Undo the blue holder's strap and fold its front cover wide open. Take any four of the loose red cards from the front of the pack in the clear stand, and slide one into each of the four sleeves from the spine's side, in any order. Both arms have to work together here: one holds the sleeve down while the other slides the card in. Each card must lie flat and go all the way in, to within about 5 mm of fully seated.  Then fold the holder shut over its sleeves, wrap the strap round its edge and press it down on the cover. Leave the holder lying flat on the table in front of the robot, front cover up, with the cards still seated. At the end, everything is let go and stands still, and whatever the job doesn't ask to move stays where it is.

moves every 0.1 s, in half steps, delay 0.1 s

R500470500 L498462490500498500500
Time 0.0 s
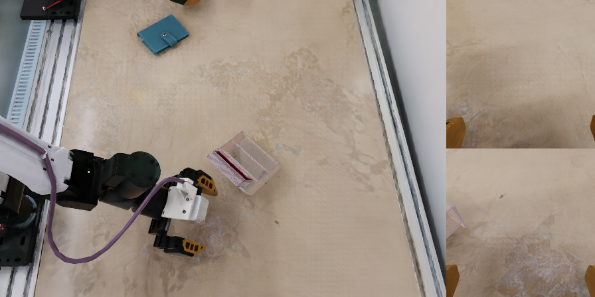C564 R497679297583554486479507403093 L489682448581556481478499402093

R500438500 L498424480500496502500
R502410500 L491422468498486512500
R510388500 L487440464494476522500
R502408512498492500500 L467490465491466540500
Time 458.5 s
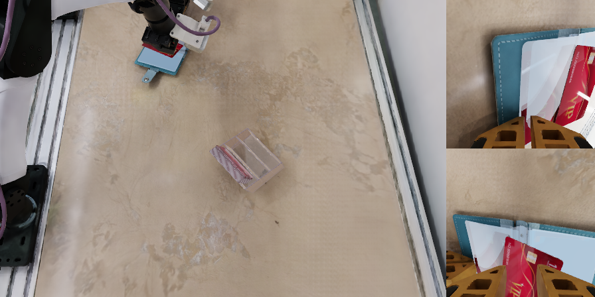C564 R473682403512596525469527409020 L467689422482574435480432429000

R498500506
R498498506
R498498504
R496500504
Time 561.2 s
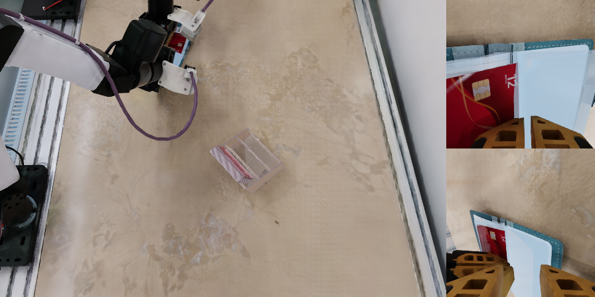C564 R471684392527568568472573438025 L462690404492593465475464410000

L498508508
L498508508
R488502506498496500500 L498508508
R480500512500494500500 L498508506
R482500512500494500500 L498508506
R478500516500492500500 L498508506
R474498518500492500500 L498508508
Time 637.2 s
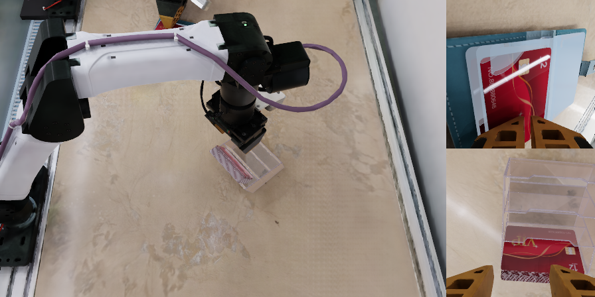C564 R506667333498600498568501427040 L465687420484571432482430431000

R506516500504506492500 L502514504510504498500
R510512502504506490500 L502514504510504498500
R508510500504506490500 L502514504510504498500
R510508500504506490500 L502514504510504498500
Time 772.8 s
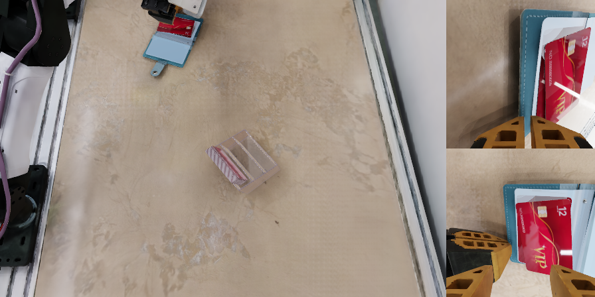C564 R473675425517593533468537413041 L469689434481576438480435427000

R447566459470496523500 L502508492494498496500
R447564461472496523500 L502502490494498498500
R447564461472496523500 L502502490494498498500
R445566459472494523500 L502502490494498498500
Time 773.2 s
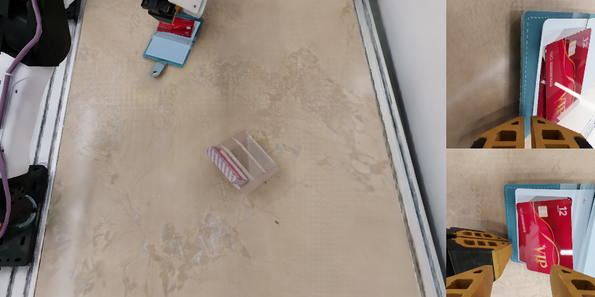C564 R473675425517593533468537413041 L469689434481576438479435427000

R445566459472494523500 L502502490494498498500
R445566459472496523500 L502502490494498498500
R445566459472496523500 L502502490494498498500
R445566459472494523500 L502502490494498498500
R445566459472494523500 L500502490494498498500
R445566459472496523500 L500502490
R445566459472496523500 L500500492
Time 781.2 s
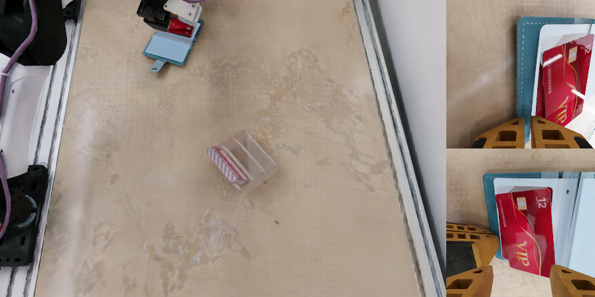C564 R469679422515594530468533411041 L469691433483574435480433429000

R463502471488498514500 L498504500
R463502471488498514500 L498504500
R463502471488498514500 L500504500
R463502471488496514500 L500504500
R463502471488496514500 L498504500
R465502471488496514500 L498504500
R465502471490496514500 L498504502
R455508469486496514500 L498504500
R447516467484494516500 L500504502
R441520465482492516500 L498504500
R439522463482492516500 L500504500
R445520463482494516500 L498504502
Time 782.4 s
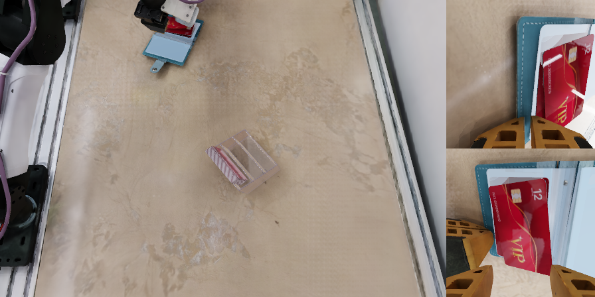C564 R467681422513595528469531410041 L469691433483574435480433429000

R453518461484496516500 L498504502
R459514459484496516500 L498504500
R461514459484498516500 L498504500
R461514459484498514500 L498504500
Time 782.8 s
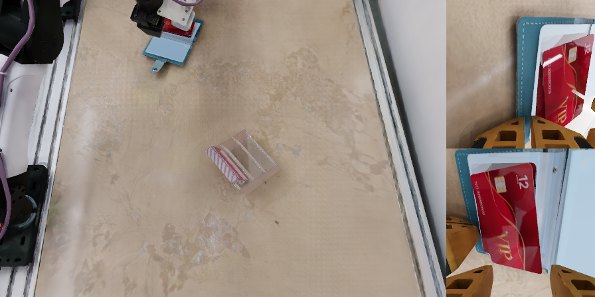C564 R464683421511596526469528409041 L469691433483574435480433429000

R461516457484498514500 L498504502
R461514459484498514500 L498504502
R465506465486498514500 L500504500
R467500471488498512500 L498504500
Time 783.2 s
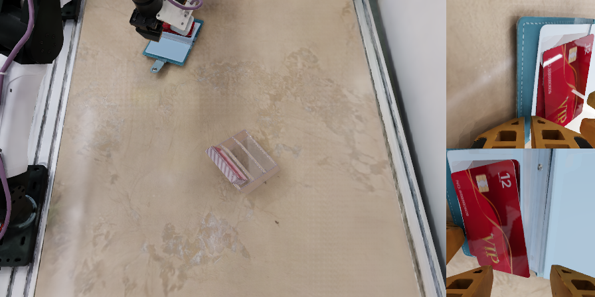C564 R463685419510597524469526409041 L469691433483574435480433429000

R467500471488498512500 L498504502
R469500471488498512500 L498504502
R469500471488498512500 L500504502
R467500471488498512500 L500504502
R469500471488498512500 L498504500
R469500471490498512500 L500504500
R468500473490498512500 L498504502
R467500471488498512500 L500504502
R467500471488498512500 L498504502
R467500471488498512500 L498504502
R469500471488498512500 L498504500
R469500471488498512500 L498504502
R469500471488498512500 L498504502
R469500471488498512500 L500504502
R468500473490498512500 L498504502
R468500473490498512500 L498504502
R472500475490498510500 L500504502
R476504474490498510500 L498504502
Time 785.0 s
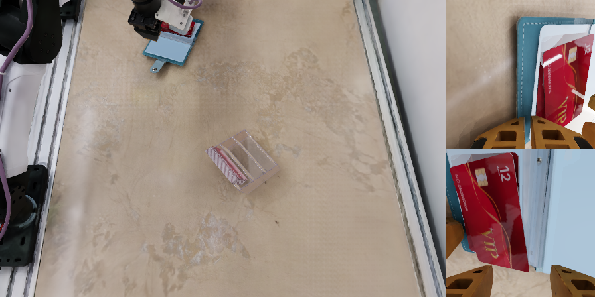C564 R462685419509597524469526408041 L469691433483574435480433429000

R478506474488498508500 L498504502
R478506474490498508500 L500504502
R478506474490500508500 L498504502
R480506476490500508500 L498504502
R480506476490498508500 L500504502
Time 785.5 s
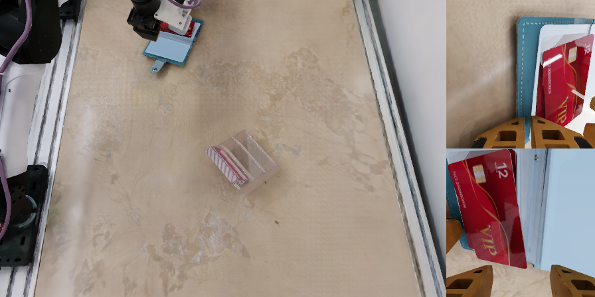C564 R462685419508597524469525408041 L469691433483574435480433429000

R480506478490498508500 L498504502
R488504482494500506500 L500504502
R496504486496500504500 L498504502
R500504490498502504500 L498504502
R502504490 L498504502
R506504492500502502500 L500504502
R510504496502502502500 L500504502
R512506498504502500500 L498504502
R508510496 L498504502
R506512492 L498504502
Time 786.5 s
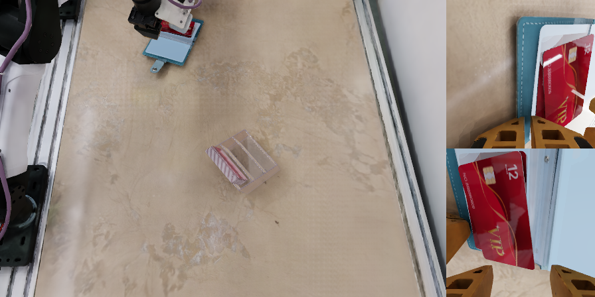C564 R463684420510596526469528409041 L469691433483574435480433429000

R504512488 L500504502
R502512486 L500504502
R502514484 L498504502
R502514482 L498504502
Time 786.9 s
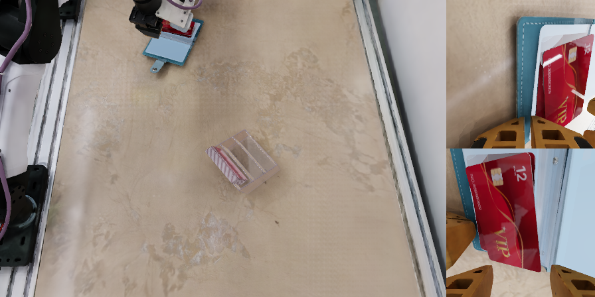C564 R463684421510596528469529409041 L469691433483574435480433429000

R500512484 L498504502
R500510486 L498504502
R500510488 L498504502
R500510488 L498504502
R500510488 L500504502
R500510488 L498504502
R500510488 L500504502
R500510488 L498504502
R500510488 L498504502
R500508488 L498504502
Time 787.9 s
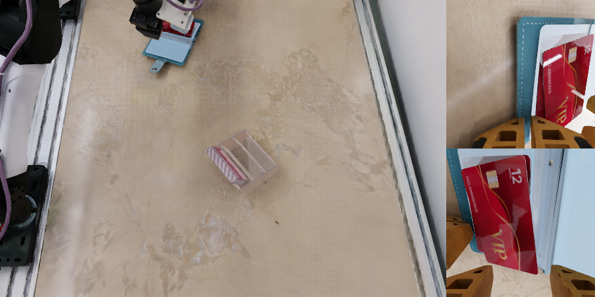C564 R463685420510596527469529409041 L469691433483574435480433429000

R498508490 L498504502
R498506492 L500504502
R496504494 L500504502
R496502496 L500504502
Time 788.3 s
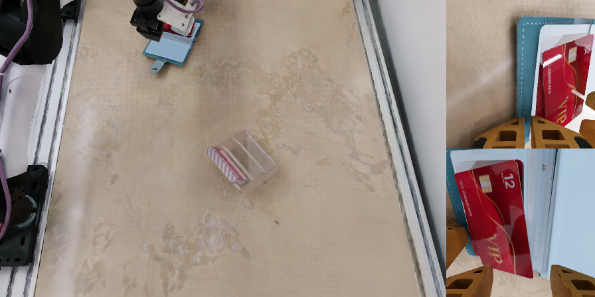C564 R464685420509596526468528409041 L469691433483574435480433429000

R498502496 L500504502
R498502496 L498504502
R498502496 L500504502
R498502496 L500504502
R498502496 L500504502
R498502496 L500504502
R498502496 L498504502
R498502496 L498504502
L498504502
R500502502502500498500 L498504502
R502502506504500498500 L500504502
R504502510506500498500 L500504502
R508496518510500496500 L500504502
R510494520510500494500 L500504502
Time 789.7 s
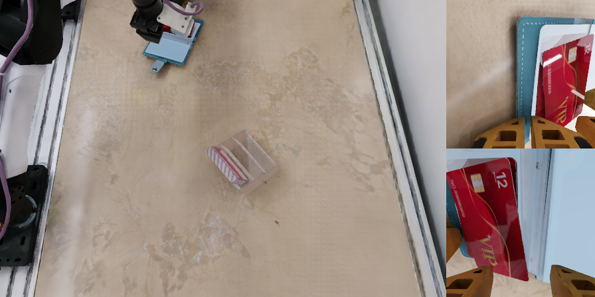C564 R463686419509596526468528409041 L469691433483574435480433429000

R508496518510500494500 L500504502
R508496518510500494500 L498504502
R508494518510500494500 L500504502
R510490520510500494500 L498504502
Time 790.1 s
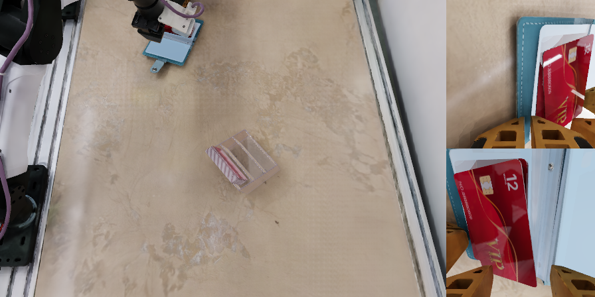C564 R464687421510595529469531410041 L469691433483574435480433429000

R510488522510500494500 L498504502
R508490522510500494500 L498504502
R508490522510500494500 L498504502
R508492518510500494500 L500504502
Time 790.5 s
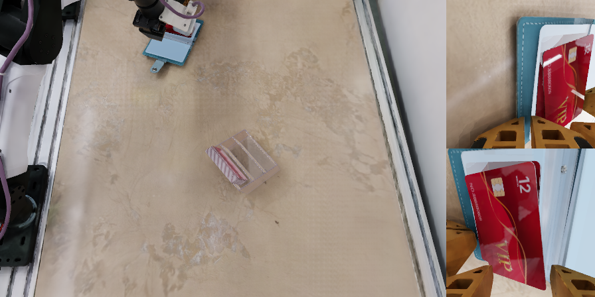C564 R465687422511594532469534411041 L469691433483574435480433429000

R504494514508500496500 L498504502
R504492514508500496500 L498504502
R504490514506500496500 L500504502
R504488514506500496500 L500504502
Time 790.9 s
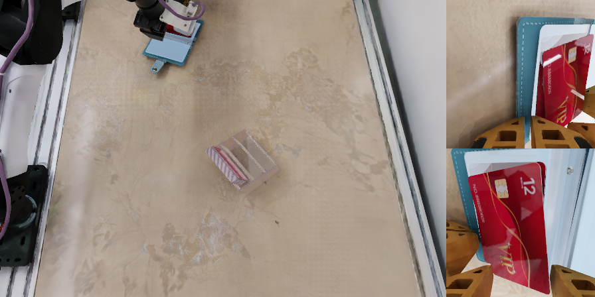C564 R465687423512594533469535411041 L469691433483574435480433429000

R504490512506500496500 L498504502
R504490512506500496500 L498504502
R504490514506500496500 L500504502
R504490514506500496500 L500504502
R504490512506500496500 L500504502
R504488512506500496500 L498504502
R504488514506500496500 L498504502
R504488514506500496500 L498504502
R504488514506500496500 L498504502
R504488514506500496500 L498504502
R504488512506500496500 L500504502
R504488512506500496500 L500504502
R504490512506500496500 L500504502
R504490512506500496500 L500504502
R504490512506500496500 L498504502
R504490512506500496500 L500504502
R504490512506500496500 L500504502
R504490512506500496500 L498504502
R506490510506500496500 L500504502
R506490510 L498504502
R506490508 L498504502
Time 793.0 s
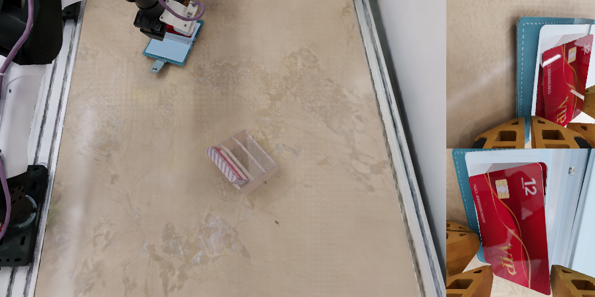C564 R465687423512594533469535412041 L469691433484574435480433429000

R506490510 L498504502
R502492502500500500500 L498504502
R498494494496500502500 L498504502
R494496488494500504500 L500504502
R490498480490500504500 L498504502
R488496474486500506500 L498504502
R487494468484500508500 L498504502
R487490464482502510500 L498504502
R485486462480502510500 L500504502
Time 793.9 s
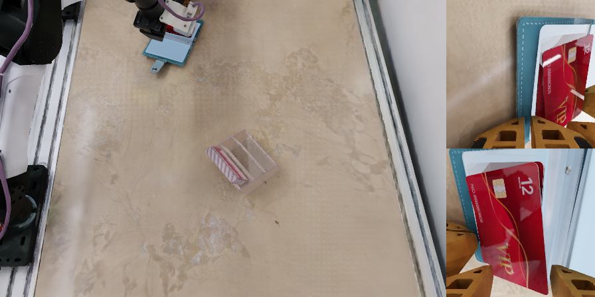C564 R465687422512594532469534411041 L469691433484574435480433429000

R495484462482502508500 L500504502
R503490460484504508500 L498504502
R509494460486506508500 L498504502
R509494464488506506500 L498504502
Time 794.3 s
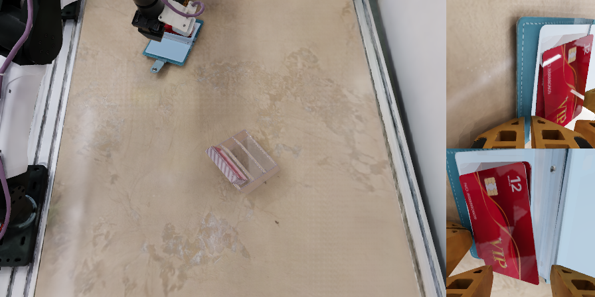C564 R465686420510595529468531410041 L469691433484574435480433429000

R509492468488504506493 L500504502
R507490470490504506493 L498504502
R507490468490504506500 L498504502
R511492466490506506500 L498504502
